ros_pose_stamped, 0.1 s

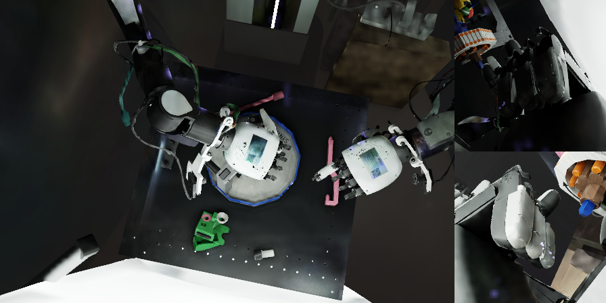R 457 19 202, -48 15 -86, -29 -96 0, 48, tips 17 109 74, 20 37 80, 16 74 8, 35 72 0, 52 73 -14. L 459 195 206, -33 -61 -72, 81 -57 12, 89, tips 30 -127 71, 26 -12 75, 20 -72 11, 36 -69 -3, 50 -67 -14. Camera 735 22 1182, -25 -5 -97, -22 98 0
right_pose: {position: {x: 0.4572, y: 0.0185, z: 0.2019}, orientation: {x: -0.955, y: 0.141, z: 0.259, w: 0.040}}
right_gripper: {position: 0.0479}
right_thumb: {thumb_x: 0.0175, thumb_y: 0.1089, thumb_z: 0.0742}
right_index: {index_x: 0.0195, index_y: 0.0367, index_z: 0.0797}
right_middle: {middle_x: 0.0159, middle_y: 0.0743, middle_z: 0.0085}
right_ring: {ring_x: 0.0352, ring_y: 0.0724, ring_z: -0.0004}
right_little: {little_x: 0.0515, little_y: 0.0731, little_z: -0.0141}
left_pose: {position: {x: 0.4589, y: 0.1950, z: 0.2058}, orientation: {x: 0.834, y: 0.406, z: -0.302, w: 0.220}}
left_gripper: {position: 0.0892}
left_thumb: {thumb_x: 0.0301, thumb_y: -0.1272, thumb_z: 0.0707}
left_index: {index_x: 0.0264, index_y: -0.0123, index_z: 0.0745}
left_middle: {middle_x: 0.0205, middle_y: -0.0718, middle_z: 0.0114}
left_ring: {ring_x: 0.0356, ring_y: -0.0695, ring_z: -0.0030}
left_little: {little_x: 0.0500, little_y: -0.0675, little_z: -0.0145}

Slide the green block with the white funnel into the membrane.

right_pose: {position: {x: 0.4687, y: 0.0542, z: 0.2387}, orientation: {x: -0.954, y: 0.102, z: 0.243, w: 0.142}}
right_gripper: {position: 0.0759}
right_thumb: {thumb_x: 0.0159, thumb_y: 0.1170, thumb_z: 0.0744}
right_index: {index_x: 0.0186, index_y: 0.0288, index_z: 0.0809}
left_pose: {position: {x: 0.4352, y: 0.2582, z: 0.2050}, orientation: {x: 0.870, y: 0.406, z: -0.204, w: 0.191}}
left_gripper: {position: 0.0949}
left_thumb: {thumb_x: 0.0302, thumb_y: -0.1269, thumb_z: 0.0708}
left_index: {index_x: 0.0265, index_y: -0.0127, index_z: 0.0745}
